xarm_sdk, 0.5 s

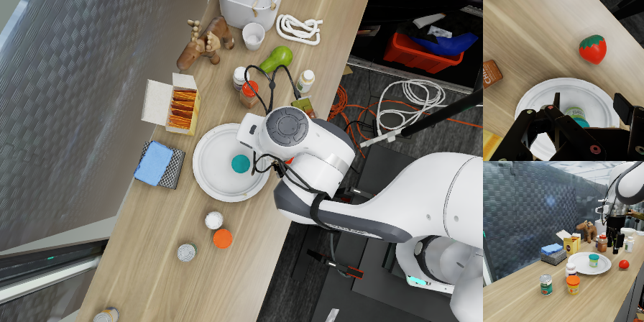R 492 -82 94, 1 -2 -100, -67 74 -2, 73. Camera 502 80 1040, 6 -12 -99, -93 -38 -1
arm.set_servo_cartesian([492.2, -81.8, 94.4, -178.9, -0.4, -137.6])
arm.set_gripper_position(704)

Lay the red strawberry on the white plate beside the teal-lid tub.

arm.set_servo_cartesian([444.5, -101.3, 90.6, -180.1, -0.1, -131.3])
arm.set_gripper_position(698)
